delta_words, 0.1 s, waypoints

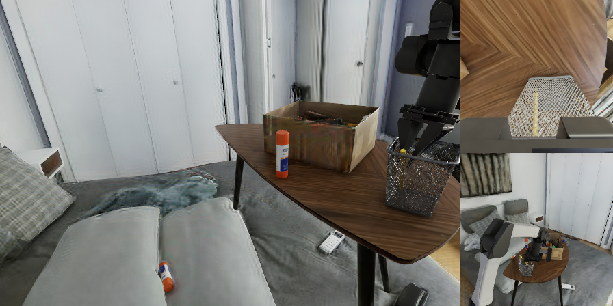R 292 217 443, -24 97 -7, 66 10 -75, 13. Camera 304, -2 39 92, 100 6 0

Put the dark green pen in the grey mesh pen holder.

R left 2 up 30 near 3 tipaway 0 open 1
